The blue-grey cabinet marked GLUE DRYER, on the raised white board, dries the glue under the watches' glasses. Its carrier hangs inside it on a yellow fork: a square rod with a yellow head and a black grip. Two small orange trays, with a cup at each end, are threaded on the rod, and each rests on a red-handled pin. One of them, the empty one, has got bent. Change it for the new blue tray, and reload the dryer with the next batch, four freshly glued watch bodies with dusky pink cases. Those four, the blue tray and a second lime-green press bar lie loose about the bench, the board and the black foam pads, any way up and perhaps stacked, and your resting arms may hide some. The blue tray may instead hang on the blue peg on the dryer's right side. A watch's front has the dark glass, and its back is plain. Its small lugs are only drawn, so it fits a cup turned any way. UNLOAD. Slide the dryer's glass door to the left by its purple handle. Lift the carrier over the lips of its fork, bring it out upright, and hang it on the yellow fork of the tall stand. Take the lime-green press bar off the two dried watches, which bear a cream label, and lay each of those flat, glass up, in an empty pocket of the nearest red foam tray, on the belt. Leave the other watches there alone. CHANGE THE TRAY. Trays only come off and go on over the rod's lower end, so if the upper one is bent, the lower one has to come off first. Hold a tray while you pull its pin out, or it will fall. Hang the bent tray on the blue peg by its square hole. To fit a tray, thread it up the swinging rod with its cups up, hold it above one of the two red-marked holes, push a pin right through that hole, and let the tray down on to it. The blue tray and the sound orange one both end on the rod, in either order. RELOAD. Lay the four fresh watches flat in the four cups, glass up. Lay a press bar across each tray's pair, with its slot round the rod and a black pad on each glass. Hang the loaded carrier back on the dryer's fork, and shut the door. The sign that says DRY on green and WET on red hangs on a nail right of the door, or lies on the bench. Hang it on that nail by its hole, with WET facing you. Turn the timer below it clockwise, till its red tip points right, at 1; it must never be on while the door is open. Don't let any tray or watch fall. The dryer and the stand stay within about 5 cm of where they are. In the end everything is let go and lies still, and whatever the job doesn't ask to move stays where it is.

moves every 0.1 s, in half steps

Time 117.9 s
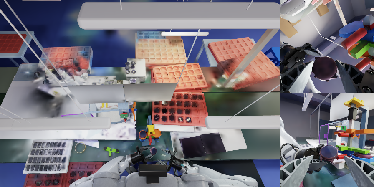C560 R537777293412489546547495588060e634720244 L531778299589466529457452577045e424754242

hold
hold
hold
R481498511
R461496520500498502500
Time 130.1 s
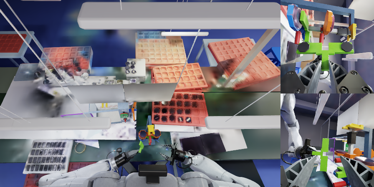C560 R538760298407476528531493595045e634719241 L508763296589482541478403506014e401720246

L554436494485498437490e544602456
L550438498487496441490
L542450500488496451490
Re495510480 L536460500490496459490
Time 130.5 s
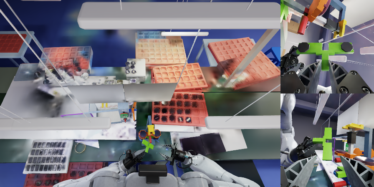C560 R538760298407476528530493595045e634720240 L517751295576454546443419514014e409737240

Re495510480 L520478501495498480490
L506492500498500494490
hold
hold
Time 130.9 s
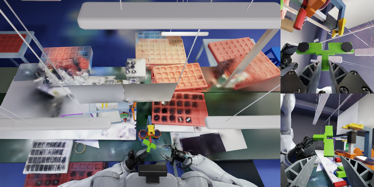C560 R538760298407476528531493595045e633721239 L519750295573450547438423515014e412741239

hold
hold
hold
hold
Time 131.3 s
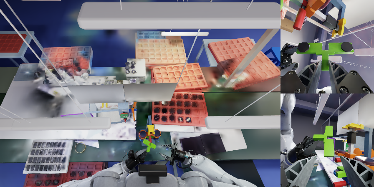C560 R538760298407476528531493595045e633721238 L519750295573450547438423515014e412741239

hold
R480496507
R459492514
R455484514
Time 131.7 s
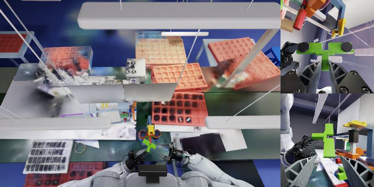C560 R533760300407477529531494595045e632724237 L519750295573450547438423515014e412741239

R461484512
R469488511
R476488509e485526483
R484492505e487522481
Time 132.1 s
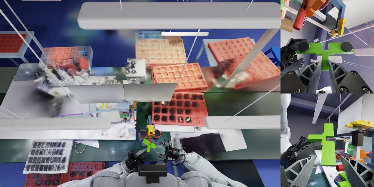C560 R527758302407477528531493595045e629729236 L519750295573450547438423515014e412741239

R490494502
R494496500500500500460
R496496500500500500460
R498498498500500500471
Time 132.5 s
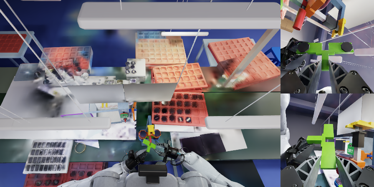C560 R526758302407477529531494595026e628730235 L519750295573450547438423515014e412741239

R500500498500500500476
R500500498500500500476e496504492
R498500498500500500476e496506494
hold
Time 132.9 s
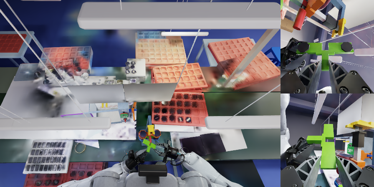C560 R526758302407477529531494595026e628731234 L519750295573450547438423515014e412741239

hold
hold
L500500500500500500514
L500500500500500500513
L479516487500500500510
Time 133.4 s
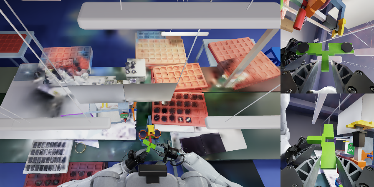C560 R526758302407477529531494595026e628731234 L518750295572449547437423514025e412741239

L457530472
L459538472
L471530477
L485516487
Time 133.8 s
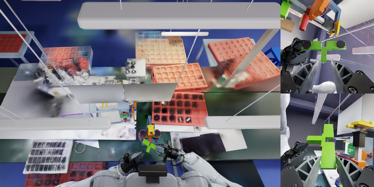C560 R526758302407477529531494595026e628731234 L511754291572449547437423514025e410738238

L496510494
L500504498
L500504498
L500504498
L500504498
L500504498
hold
